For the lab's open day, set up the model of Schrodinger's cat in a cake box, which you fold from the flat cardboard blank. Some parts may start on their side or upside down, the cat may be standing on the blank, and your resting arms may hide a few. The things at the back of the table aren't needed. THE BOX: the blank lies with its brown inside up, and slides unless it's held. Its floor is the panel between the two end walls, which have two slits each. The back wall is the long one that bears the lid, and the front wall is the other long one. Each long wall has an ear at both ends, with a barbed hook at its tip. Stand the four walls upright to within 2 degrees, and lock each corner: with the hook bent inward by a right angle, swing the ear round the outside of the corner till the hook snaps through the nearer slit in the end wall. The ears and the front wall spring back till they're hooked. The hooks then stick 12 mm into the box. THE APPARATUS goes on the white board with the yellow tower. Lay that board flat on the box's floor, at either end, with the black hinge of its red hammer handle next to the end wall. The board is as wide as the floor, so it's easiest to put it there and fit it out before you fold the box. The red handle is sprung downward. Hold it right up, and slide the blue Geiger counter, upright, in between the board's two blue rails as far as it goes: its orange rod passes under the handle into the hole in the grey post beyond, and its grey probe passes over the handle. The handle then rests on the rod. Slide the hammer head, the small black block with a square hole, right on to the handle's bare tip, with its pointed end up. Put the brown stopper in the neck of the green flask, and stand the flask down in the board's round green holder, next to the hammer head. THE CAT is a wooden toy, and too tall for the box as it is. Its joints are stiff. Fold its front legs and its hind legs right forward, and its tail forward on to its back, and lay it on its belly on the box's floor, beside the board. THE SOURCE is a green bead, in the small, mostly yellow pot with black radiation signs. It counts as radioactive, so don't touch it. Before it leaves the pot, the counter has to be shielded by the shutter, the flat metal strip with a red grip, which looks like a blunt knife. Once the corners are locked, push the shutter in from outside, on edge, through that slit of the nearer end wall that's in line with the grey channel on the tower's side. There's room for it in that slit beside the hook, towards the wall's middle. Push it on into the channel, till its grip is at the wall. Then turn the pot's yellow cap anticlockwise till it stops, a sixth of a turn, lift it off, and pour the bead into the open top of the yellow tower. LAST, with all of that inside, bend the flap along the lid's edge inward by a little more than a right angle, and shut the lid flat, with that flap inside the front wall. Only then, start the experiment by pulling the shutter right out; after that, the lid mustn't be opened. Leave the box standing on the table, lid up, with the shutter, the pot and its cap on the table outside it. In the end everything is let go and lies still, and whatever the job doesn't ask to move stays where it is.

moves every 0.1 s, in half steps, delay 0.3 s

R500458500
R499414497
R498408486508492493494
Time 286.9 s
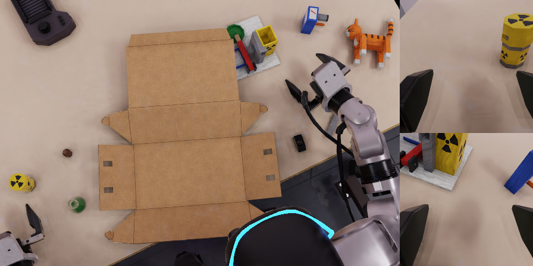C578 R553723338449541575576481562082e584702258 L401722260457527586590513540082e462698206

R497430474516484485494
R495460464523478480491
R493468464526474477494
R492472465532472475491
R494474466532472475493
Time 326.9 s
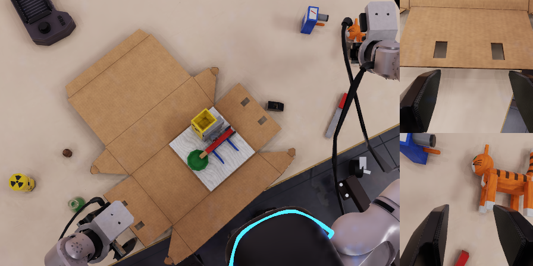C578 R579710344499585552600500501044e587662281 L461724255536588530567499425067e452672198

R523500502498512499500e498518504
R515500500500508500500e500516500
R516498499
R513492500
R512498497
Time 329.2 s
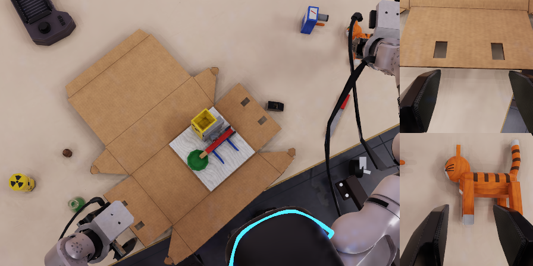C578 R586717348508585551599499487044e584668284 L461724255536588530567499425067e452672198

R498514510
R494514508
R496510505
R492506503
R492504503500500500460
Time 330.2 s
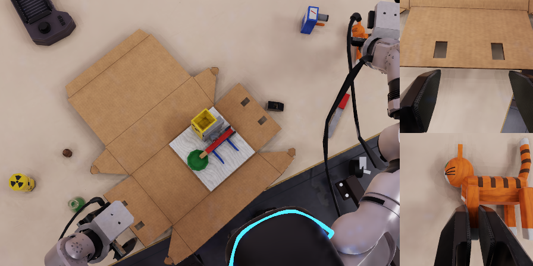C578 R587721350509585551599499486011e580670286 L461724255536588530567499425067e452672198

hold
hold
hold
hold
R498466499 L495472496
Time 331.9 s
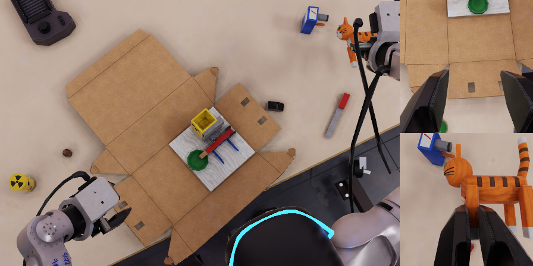C578 R576703341485582555599511511011e592663277 L464700268553575540559501419051e450666206

R450450488521476516490e512514484 L515476544507508479494
R448452484520472518490e511526485 L518470551511508476494
R462456487520476514490 L516470547511508481500
R467460485519478511490 L515468549511508481500
R459464479517474515490 L518462555513510477500e506498558
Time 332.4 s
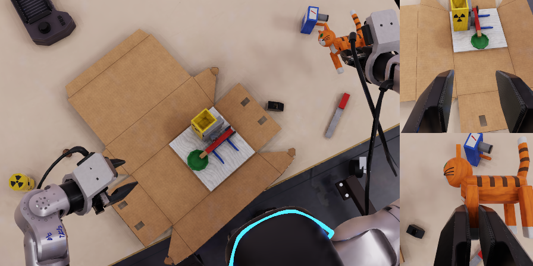C578 R566698336464574556593522530011e596664272 L468694279568561541554497416040e448672216

R462468482516476512490 L517466548512510479500e506494549
R462468482516476512490e500528496 L517466548512510479500
R459472479517474515490e500532496 L523462555514512475500
R467478480515478511490 L521464550514510480500
R466478478517476510490 L508482526507504490500
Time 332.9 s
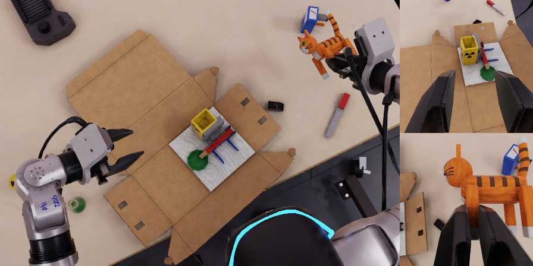C578 R558693331446565554582528549011e597669269 L472686290579546542548497412039e449674228

R455476473519472516490 L501494507
R447476467520466518490 L505492503
R445476466522464519490 L508492502e497484501
R445480466522464519490 L508492502e496484500
R446486464520464518490 L508492502
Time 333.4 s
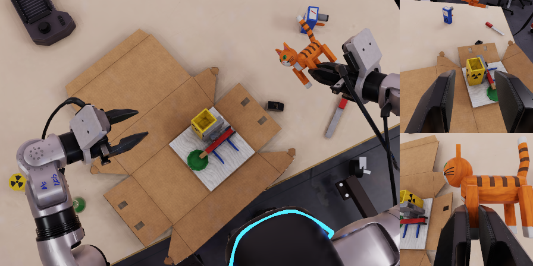C578 R548691324428553545566532568011e597675267 L474682297584534542545497411039e452675236

R446490464518464517490 L505494503
R445494461518464519490 L502494501
R445496461519464520490 L500494500
R445498461519464520490 L500498500
R445500461520464518490
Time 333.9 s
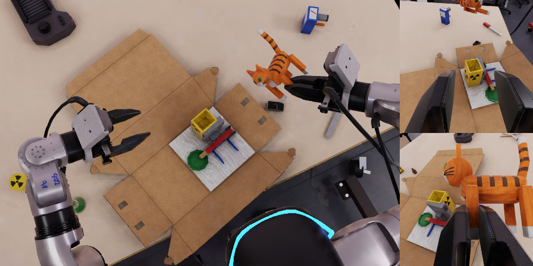C578 R535688315411535528540531586011e596680266 L475682297585534540543498410039e452673236

R444504459520464518490
R444508459518462517490 Le497488496
R444510459518462517490 Le497486496
R446514459518464517490
R447520458518464519490
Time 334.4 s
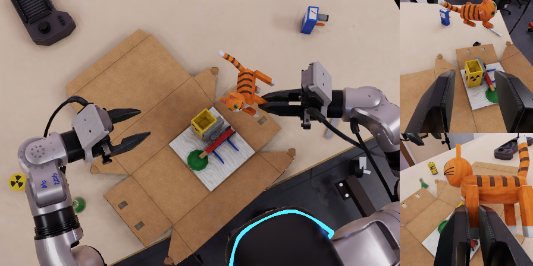C578 R523688307402518505509524597011e592687268 L475681297585534540543498410039e451673236

R450520461516466518490
R456520466515470516490
R467518471513476510490
R473518477511480510490
R478514481509484509490
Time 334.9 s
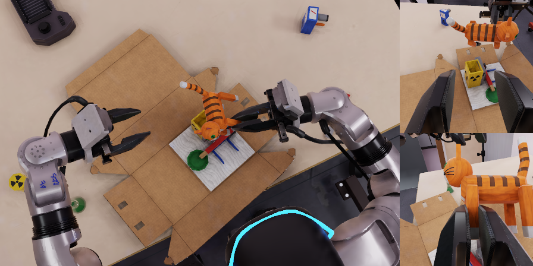C578 R511692298402505479479512597011e584694271 L475681297585534540543498410039e451671236

R481510484509488509490
R484508486508490506490
R485506489506490505490
R487504490506490505490 Le498488499
R485504489506492507490 Le497486496
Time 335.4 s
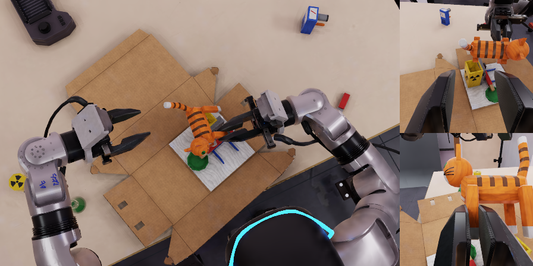C578 R506696293406500466467505594011e578698272 L475682297585534540543498410039e451671236

R486504487506492507490
R491500491505494504490 L502504501
R495496496505496503490
R497494496
R497494496
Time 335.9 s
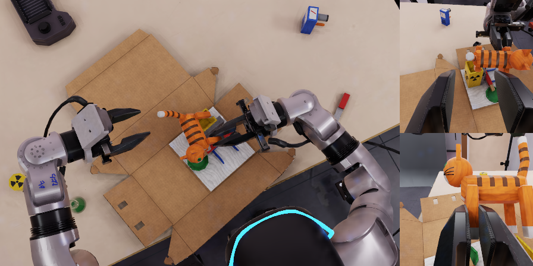C578 R503698292408499461461502592011e575699273 L475681297585534540543498410039e451669235

R497492496
R497492496
R497494496
R496496498
hold
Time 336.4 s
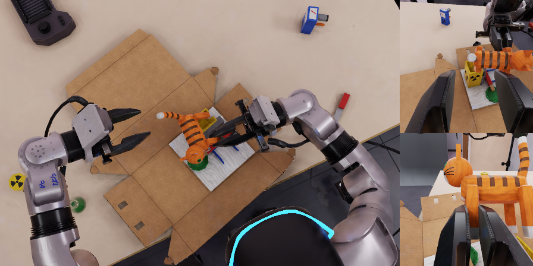C578 R503698291408499460460501592011e574699273 L475682297585534540543498410039e451669236

hold
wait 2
L514508507501502498500
L527514513
L531516514504504497500
L530516512
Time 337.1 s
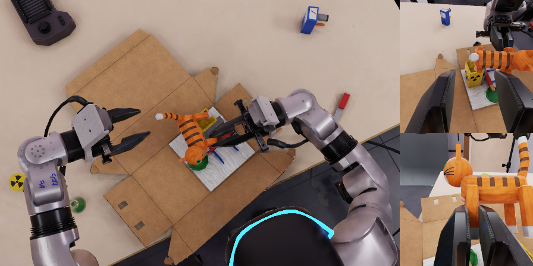C578 R503697291409498460460500591011e574700273 L475682297585534540543498410039e451669236

L524516509
L522514506
L520512505
L520512505
L517512506
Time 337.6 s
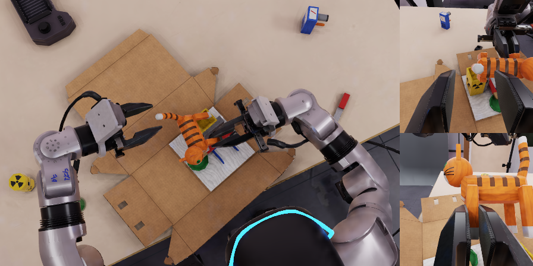C578 R503697291409498460460500591011e574700273 L480684300586532540542500409039e452671237

L518512504
L515512505
L513508501
L507508499
L505506498498502499462
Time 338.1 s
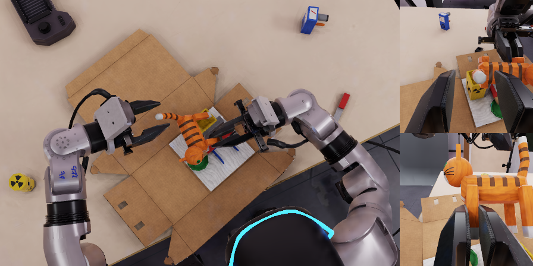C578 R503697291409498460460499591011e574700273 L483685302586532540542500409039e452672238

L503506499498502499462
L503506499498502499477
L503506499500502500492
L503504499500500500492
L503504499500500500492
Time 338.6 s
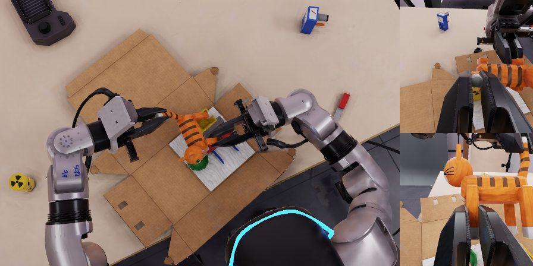C578 R503697291408498460460499592011e574700273 L484685302586532539542499409010e453673239

hold
hold
hold
hold
R500498500499500502518
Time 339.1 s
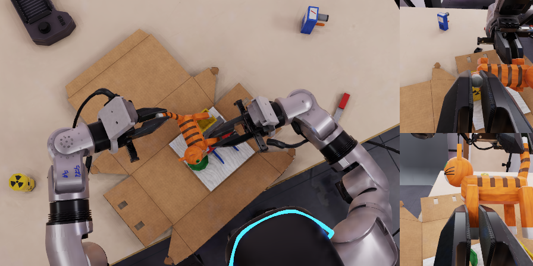C578 R503698291408499460460500592011e574700273 L484686302586531539542499409010e453673239

R500498500499500502518
R500498500500500500513
L497494501
L497494501
L497496501
L497496501
R516502508 L499496502
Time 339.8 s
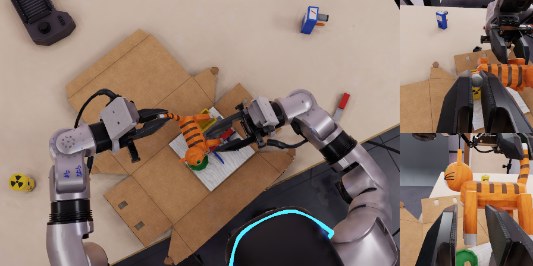C578 R503697291409498459459499591027e574700273 L485687302586532539541499409010e453673239

R527502513 L499496502
R534502516 L499496502
R523502513
R520502509
R518504508
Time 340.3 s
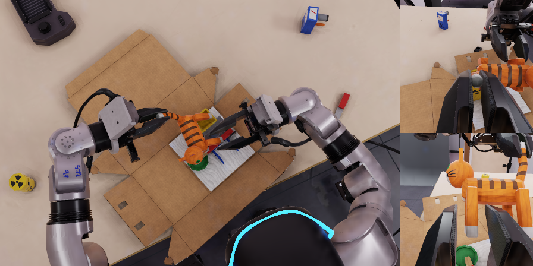C578 R505697292409498459459499591027e575699273 L484686302586532539542499409010e453673239

R520504509
R520504509
R520504509e518486504
R520502509e517484506
R513504506
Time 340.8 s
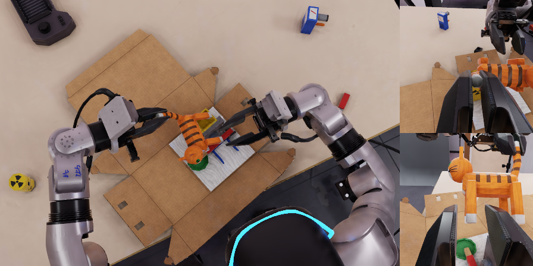C578 R509697294409498459459499591027e576698273 L484686302586532540542499409010e453673239

R505502503
R504504502
R504502502
R504504502
R504504502
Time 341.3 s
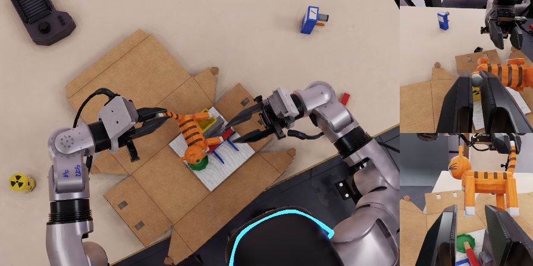C578 R511697295409497460460499591027e578696274 L484686302586532540542499409010e453673239

hold
hold
hold
hold
R510504516495516496500 L496486485491494514491
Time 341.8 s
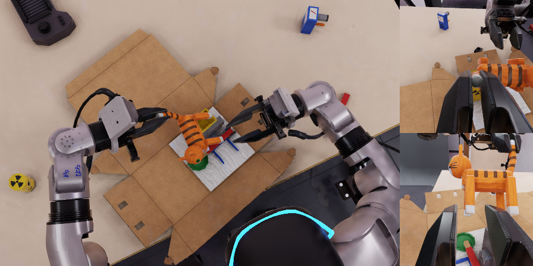C578 R512697295409498460460499591027e579696274 L484686302586532540542499409010e452672238

R521508532493530492500 L491474472484488525491
R526506543493540492505 L492480461478486532492
R526502548494542493505 L495496458474486532491
R526504548493544492505 L493510459474484532491
R528504548493544492500 L491518458475482535491
R528504548493542492500 L487530457475482535491
R528504548493542490500 L485538457475482535491
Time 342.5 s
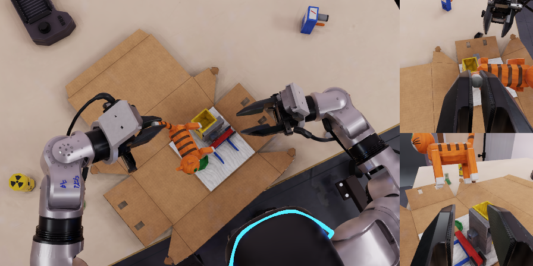C578 R517700302402503482482507598032e585695270 L482681296574552542550499413010e450664232

R531506547493542490506 L484548459475482535491
R531506547493544490506 L482556458475480535491
R533506548493544490506 L482568458475480535492
R533506548493544490500 L481578460478480534491
R533506547493542490500 L484576473485486522491
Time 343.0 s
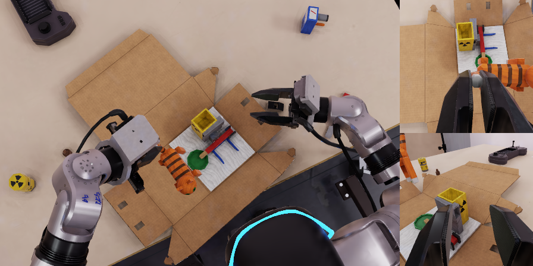C578 R523703312402511514515513598038e590694265 L481686287553575539560500420010e449658228

R533508547492542489500 L488572483490492511492
R535508547493544488505 L493554497
R536510546493544488505 L495538502
R536510546493544488505 L495522502
R536512546492544489500 L491514500
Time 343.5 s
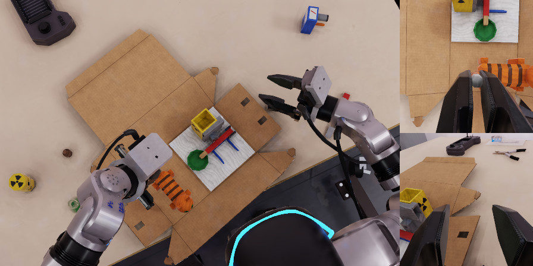C578 R530705322412520543547516587043e592693262 L479701281536587533567501425010e448659227

R537512544492544489500 L493508501499500502514
R537512544492544489500 L494508499499500502511
R537512544492544489505 L492508498499498502528
R535512543492544489505 L492508498499498502521
R538514542492544489500 L492506498499498502511
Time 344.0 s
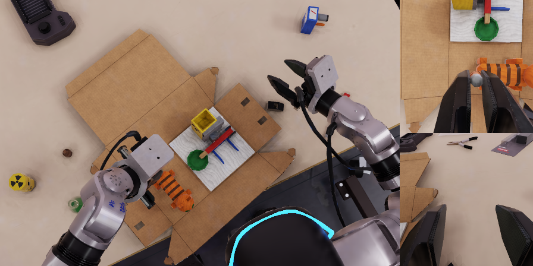C578 R537707332433530568574515566048e591694263 L479703281536587534566501425016e448661227

R540518541490544489500 L494504499
R540522538487544490500 L496502498
R538522537487544490500
R538522537488544488500
R540522538489542486500
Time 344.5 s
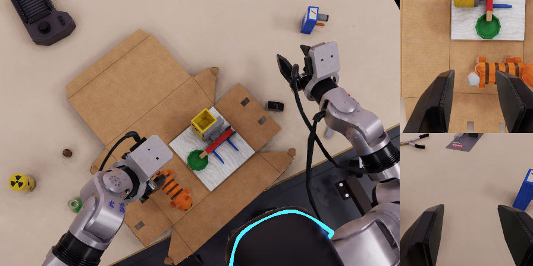C578 R544709342460538584592512538053e586696267 L478704281535587534567502426040e448661226

R527520523492528489500
R526520519493526490500
R524516520493526490500
R522512524495526491500
R516510514496518494500
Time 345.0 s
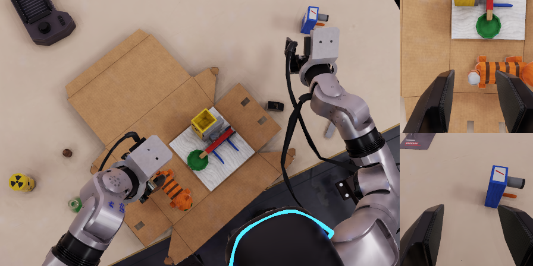C578 R551712350487546588599507510053e579697273 L478704281535587534567502426040e448661226

R515510511496514494500
R510506511498514495500
R509506513498514495500
R510506511496514494500
R512504512497514492500
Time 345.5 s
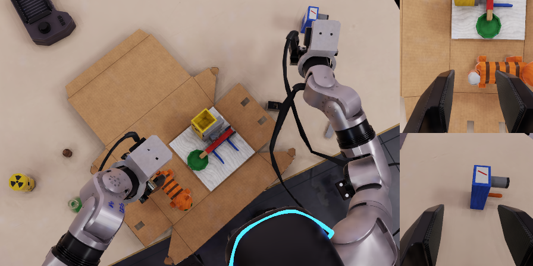C578 R555713354502549587600504495053e574696277 L478704281535587534567502426040e448661226

R510506511499514493500
R506506507498510495500
hold
hold
R496500500
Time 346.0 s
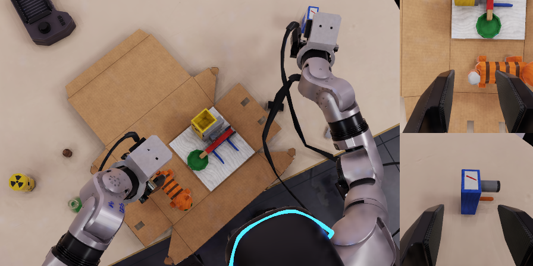C578 R557715357512551585599501485053e571695279 L478704281535587534567502426040e448661226

R494498499
R496498500
R496498500
R496498500
hold
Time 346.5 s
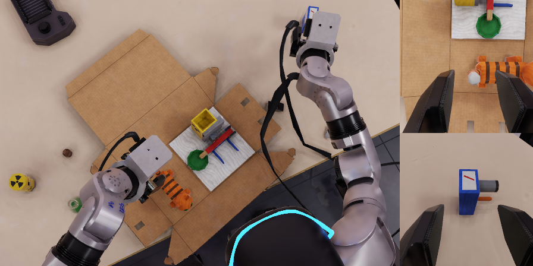C578 R558715357514551585599500483053e570695280 L478704281535587534567502426040e448661226

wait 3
L501484503510500489500
L501468503519500478500
L506456505528502469500
L512450508531504466500
L513458510531506466492
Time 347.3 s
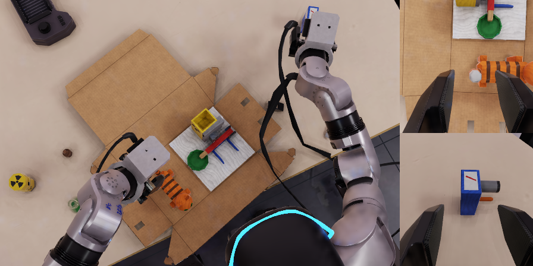C578 R557715357514551585599499484053e570695280 L477703281537586536568502427040e448661224

L515466511532504464492
L514476513532504464483
L511480514534502465487
L510482516533502467483
L508484515533502467488
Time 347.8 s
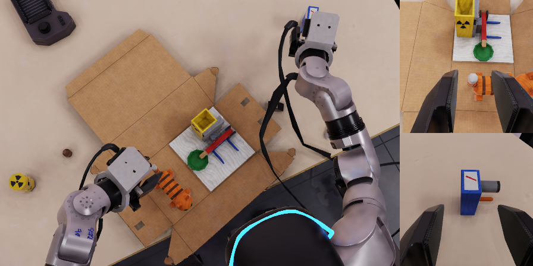C578 R557715357514551585599499484053e570695280 L478697281556565551568499427030e448661214

L507486510524502478494
L505490504511502490500
L504506502
L502524501
L502528501
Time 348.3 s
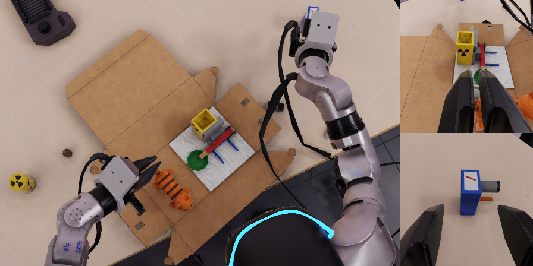C578 R557715357514551585599499484053e570695280 L480696283568541561567499426008e448664211

L501526498
L501516498
L501508498
L510506489
L518506480
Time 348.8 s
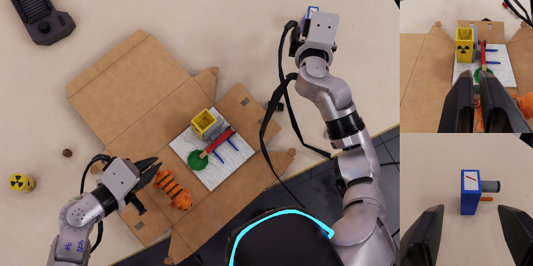C578 R557715357514551585599499484053e570695280 L480699284569540561567499425008e448667212

L525506474
L530508470
L530512470
L528518469
L527524471
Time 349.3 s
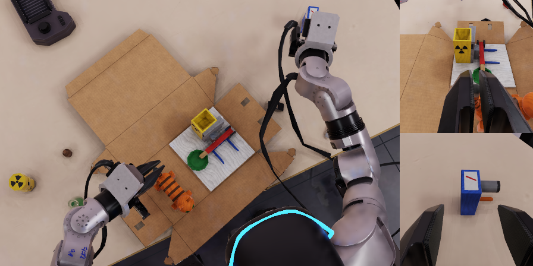C578 R557715357514551585599499484053e570695280 L481699282567539563568501426008e448665210

L526530468494502499500
L522536468492500498500
L519540469491500500500
L514544475491498500500
L515538478
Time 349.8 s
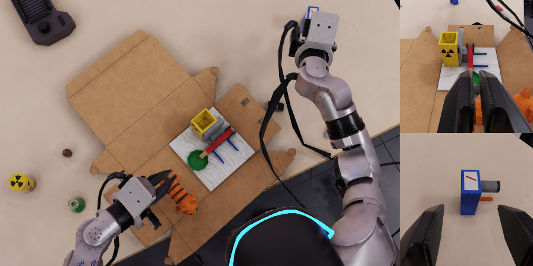C578 R557715357514551585599499484053e570695280 L487700277569536563567502425009e449664208

L510536483
L503540484
L494530495
L487530500493498501500
L480530506490498502500
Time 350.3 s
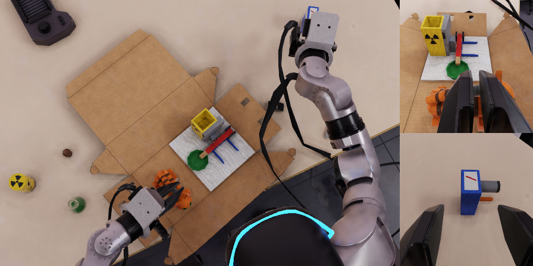C578 R557715357514551585599499484053e570695280 L490707273569538562567501425009e449666207

L478532510488498501500
L474536512486498502500
L477540511487498500500
L487532500487500499500e504524502
L495532496489500499500
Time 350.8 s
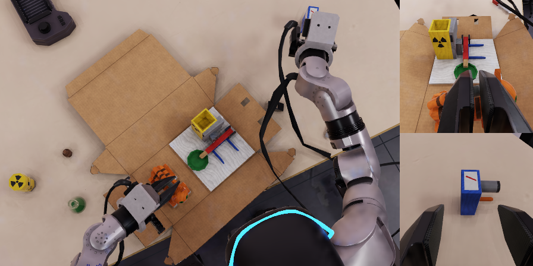C578 R557715357514551585599499484053e570695280 L487708277569535563566504425008e449670208

L501530494493502501500
L501526498
L504524495
L505524494
L505528494
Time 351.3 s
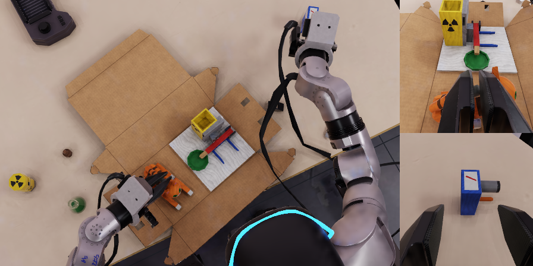C578 R557715357514551585599499484053e570695280 L483713279568539563568501427008e449675210

L504530491492500498500
L502528490491498500500
L501526489491498500500
L498524490490498502500
L498524490490498502500
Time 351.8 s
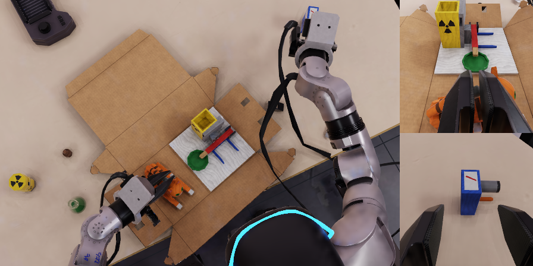C578 R557715357514551585599499484053e570695280 L485714279570536562566502425008e450677211

L498524490488498501500
L498522490488498501500
L498522490488496501500
L498522490488496501500
L498522490491496500500
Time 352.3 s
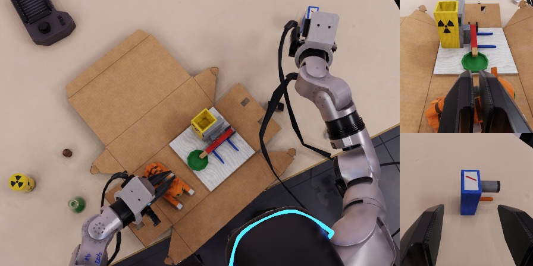C578 R557715357514551585599499484053e570695280 L485715279570535562565502424008e450678211

L496522489491496500500
L496522489491496500500
L497522492490498502500
L497522492490498502500
R503518512 L497500492490498502500
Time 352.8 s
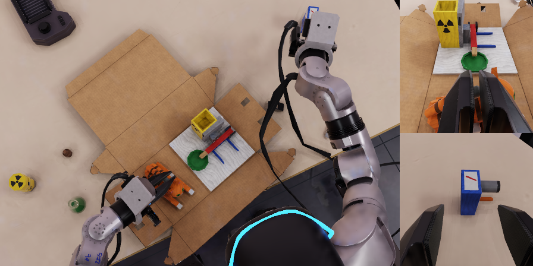C578 R557715357514551585599499484053e570695280 L485715279570535562566502425008e450678211

R506534525 L498478490490496502500
R509540528 L498460490491496500500
R509536524 L504446495
R508526517501502498500 L505456498
R506516511 L500472491500502496516
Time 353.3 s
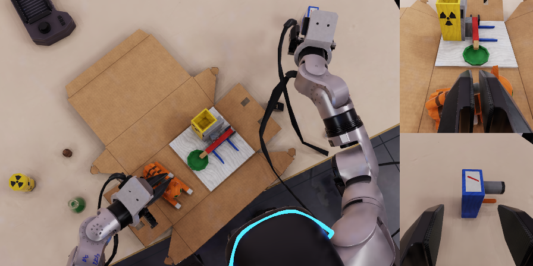C578 R557718360514551585599500484053e569695281 L483714278567541561567501426008e449675210

R503510508 L493480486500502496516
R501506507 L492484485500502496509
R501506507 L493486488
R501506507 L493488488
R499506506 L492488489
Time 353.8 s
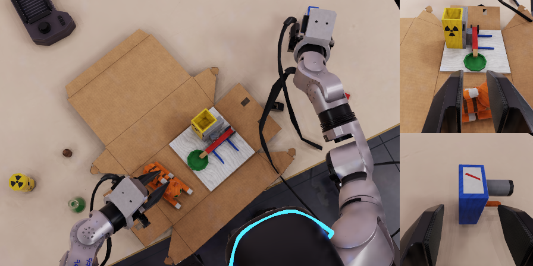C578 R559722363515551585598499483053e566694282 L481707277567541562567500426023e449668208

R500506504 L492488489
R500504504 L493490490
L496494494
L500496496
R497500501501500498460
